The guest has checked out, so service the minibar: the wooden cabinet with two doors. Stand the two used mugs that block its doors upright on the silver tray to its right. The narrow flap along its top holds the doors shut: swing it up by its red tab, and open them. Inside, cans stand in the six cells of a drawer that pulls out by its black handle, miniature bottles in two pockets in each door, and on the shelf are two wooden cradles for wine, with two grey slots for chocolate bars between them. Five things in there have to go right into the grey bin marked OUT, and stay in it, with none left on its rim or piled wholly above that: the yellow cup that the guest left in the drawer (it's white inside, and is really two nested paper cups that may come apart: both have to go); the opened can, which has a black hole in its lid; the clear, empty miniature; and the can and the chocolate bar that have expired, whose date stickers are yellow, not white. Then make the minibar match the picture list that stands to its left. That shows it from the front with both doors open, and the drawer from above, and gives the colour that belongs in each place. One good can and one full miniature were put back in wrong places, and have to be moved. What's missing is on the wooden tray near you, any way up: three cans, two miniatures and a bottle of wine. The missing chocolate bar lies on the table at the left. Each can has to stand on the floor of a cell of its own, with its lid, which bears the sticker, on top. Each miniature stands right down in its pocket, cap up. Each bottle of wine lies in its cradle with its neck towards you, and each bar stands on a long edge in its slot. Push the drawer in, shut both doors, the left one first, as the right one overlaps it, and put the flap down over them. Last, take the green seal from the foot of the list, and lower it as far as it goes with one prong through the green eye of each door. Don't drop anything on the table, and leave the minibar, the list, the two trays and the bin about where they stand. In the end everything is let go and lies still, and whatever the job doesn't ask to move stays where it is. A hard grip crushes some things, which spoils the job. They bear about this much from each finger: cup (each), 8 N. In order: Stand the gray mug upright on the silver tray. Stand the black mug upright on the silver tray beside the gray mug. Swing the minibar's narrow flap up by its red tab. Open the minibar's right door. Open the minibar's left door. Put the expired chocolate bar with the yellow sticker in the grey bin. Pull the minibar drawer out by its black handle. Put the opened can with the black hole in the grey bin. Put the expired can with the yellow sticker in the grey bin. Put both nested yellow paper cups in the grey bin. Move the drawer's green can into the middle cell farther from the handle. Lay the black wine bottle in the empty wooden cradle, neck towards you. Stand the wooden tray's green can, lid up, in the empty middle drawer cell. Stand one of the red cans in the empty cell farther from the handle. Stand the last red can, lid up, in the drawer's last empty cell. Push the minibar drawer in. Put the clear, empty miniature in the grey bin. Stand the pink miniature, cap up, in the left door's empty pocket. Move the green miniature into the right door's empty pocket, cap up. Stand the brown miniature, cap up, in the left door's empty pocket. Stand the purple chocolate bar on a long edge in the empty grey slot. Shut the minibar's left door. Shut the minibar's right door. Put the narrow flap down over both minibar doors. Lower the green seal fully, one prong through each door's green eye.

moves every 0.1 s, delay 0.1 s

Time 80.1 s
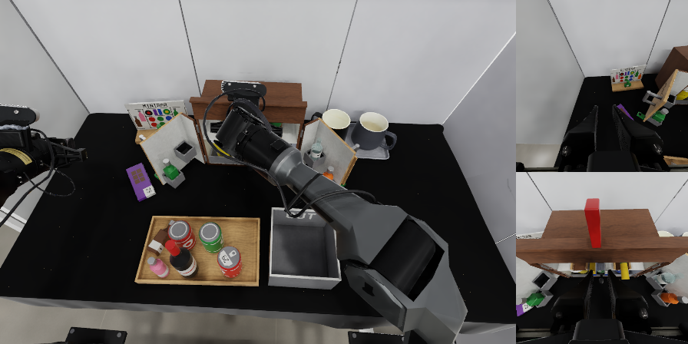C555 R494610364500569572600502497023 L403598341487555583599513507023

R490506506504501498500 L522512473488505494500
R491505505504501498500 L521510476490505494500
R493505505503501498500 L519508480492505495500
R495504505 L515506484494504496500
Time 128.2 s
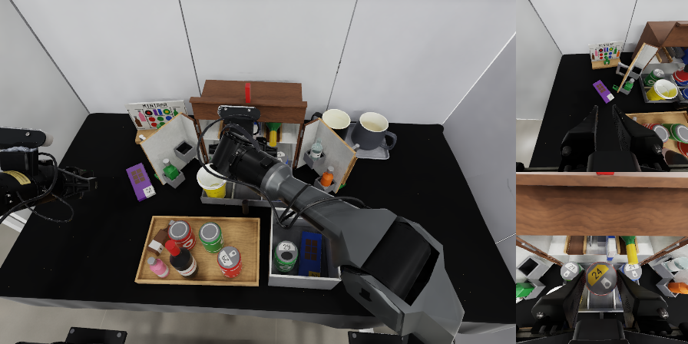C555 R494621357502574567600499498050 L415603326503572569600500495023

R508490470493496501500
R510493464493494500500
R511493460493492499500
R511494465494493499500
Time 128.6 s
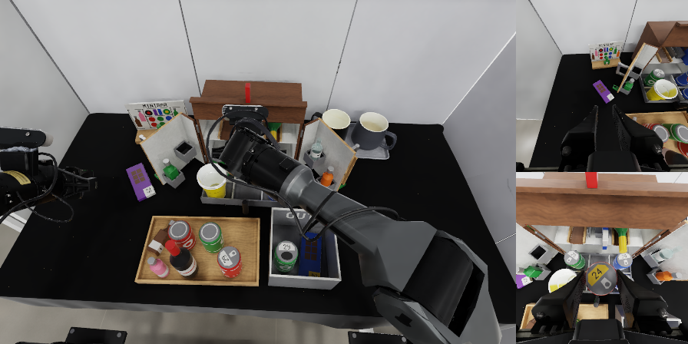C555 R496615347498578562600500503050 L415603326503572569600500495023

R515495466496494499500
R521497466497495499500
R525498464498495499500
R516500475498497500500
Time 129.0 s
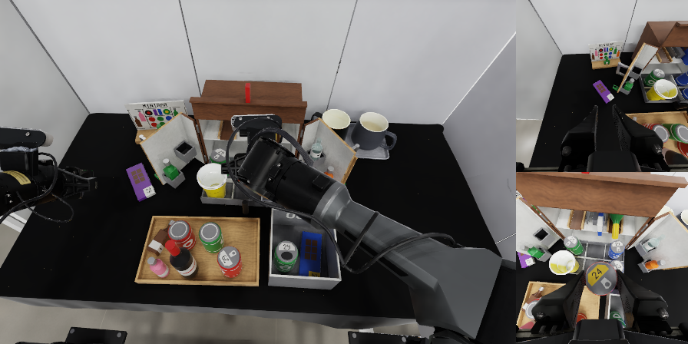C555 R502611336495580559600500510050 L415603326503572569600500495023

R517503476
R520507474499498500500
R525509470
R517507479
